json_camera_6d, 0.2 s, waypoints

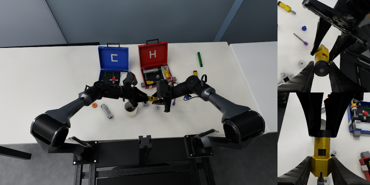R 82 35 841, -68 31 66, 1 -90 44, 33. L 30 23 820, 88 22 41, 22 58 -78, 24. Camera 922, 0 -47 -88
{"right": {"position": [0.082, 0.035, 0.841], "rotation": [-0.731, -0.305, -0.610, 0.012, -0.900, 0.436], "gripper": 0.033}, "left": {"position": [0.030, 0.023, 0.820], "rotation": [0.412, -0.783, -0.466, 0.218, 0.581, -0.784], "gripper": 0.024}}

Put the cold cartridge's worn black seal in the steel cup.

{"right": {"position": [0.082, 0.035, 0.841], "rotation": [-0.732, -0.305, -0.609, 0.014, -0.901, 0.434], "gripper": 0.018}, "left": {"position": [0.026, 0.022, 0.818], "rotation": [0.413, -0.782, -0.466, 0.217, 0.582, -0.784], "gripper": 0.010}}
